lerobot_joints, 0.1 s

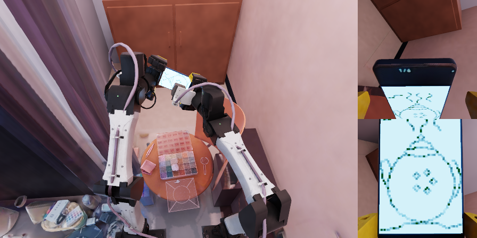R joints 16 82 84 -8 -5 -63, 441 -41 432, 93 36 -10, 25 -40 88, 75. L joints -10 105 143 -62 9 -68, 450 72 484, 87 -31 -39, 25 -42 87, 93. Camera -111 17 894, 65 -3 -76, -6 -100 -2
{"right_j1.pos": 15.6, "right_j2.pos": 81.7, "right_j3.pos": 83.7, "right_j4.pos": -8.1, "right_j5.pos": -5.3, "right_j6.pos": -63.3, "right_grip.pos": 80, "left_j1.pos": -10.0, "left_j2.pos": 104.7, "left_j3.pos": 143.2, "left_j4.pos": -61.9, "left_j5.pos": 9.1, "left_j6.pos": -68.2, "left_grip.pos": 99}

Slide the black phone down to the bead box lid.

{"right_j1.pos": 15.6, "right_j2.pos": 81.7, "right_j3.pos": 83.7, "right_j4.pos": -8.1, "right_j5.pos": -5.3, "right_j6.pos": -63.3, "right_grip.pos": 36, "left_j1.pos": -10.7, "left_j2.pos": 105.2, "left_j3.pos": 141.1, "left_j4.pos": -59.4, "left_j5.pos": 8.0, "left_j6.pos": -69.3, "left_grip.pos": 100}
